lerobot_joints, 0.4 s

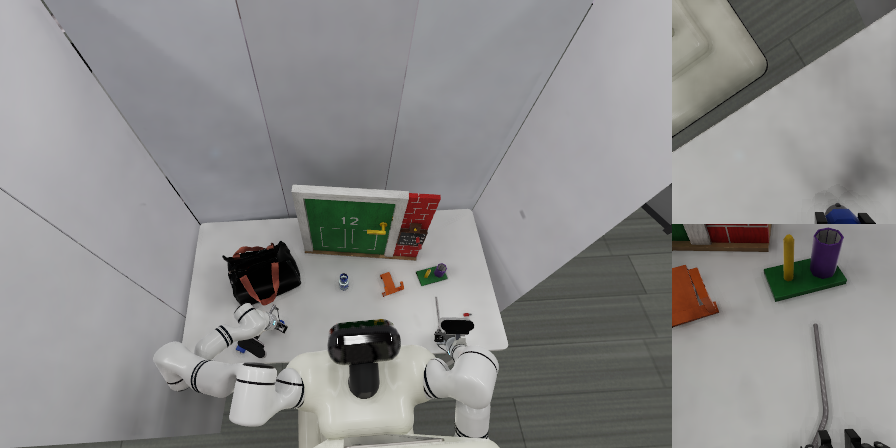R joints -51 121 -99 -119 -154 -53 161, 189 -321 45, 50 -4 -87, -7 -100 0, 16. L joints -14 -76 134 107 132 60 -17, 254 259 51, 17 -12 -98, 55 83 0, 28. Camera -85 50 1371, 49 -1 -87, -6 -100 -2
{"right_j1.pos": -50.5, "right_j2.pos": 121.2, "right_j3.pos": -98.7, "right_j4.pos": -119.0, "right_j5.pos": -154.0, "right_j6.pos": -52.7, "right_j7.pos": 161.2, "right_grip.pos": 26, "left_j1.pos": -14.4, "left_j2.pos": -76.1, "left_j3.pos": 133.8, "left_j4.pos": 107.0, "left_j5.pos": 132.1, "left_j6.pos": 60.5, "left_j7.pos": -16.6, "left_grip.pos": 48}

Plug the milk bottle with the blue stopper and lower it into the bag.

{"right_j1.pos": -50.5, "right_j2.pos": 121.2, "right_j3.pos": -98.7, "right_j4.pos": -119.0, "right_j5.pos": -154.0, "right_j6.pos": -52.7, "right_j7.pos": 161.2, "right_grip.pos": 27, "left_j1.pos": -34.0, "left_j2.pos": -86.1, "left_j3.pos": 129.7, "left_j4.pos": 105.5, "left_j5.pos": 130.1, "left_j6.pos": 77.7, "left_j7.pos": -32.5, "left_grip.pos": 0}
